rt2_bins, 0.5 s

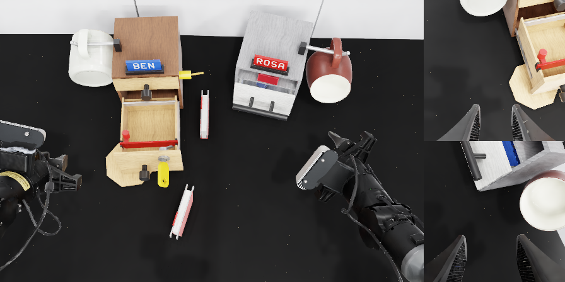R 343 -235 117, 81 17 -56, 56 -50 66, 40. L 296 246 187, 63 -11 -77, -19 -98 -2, 26. Camera 22 -14 884, 40 -1 -92, -2 -100 0

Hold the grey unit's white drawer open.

0 151 147 112 99 106 159 155 97 161 126 128 127 122 188
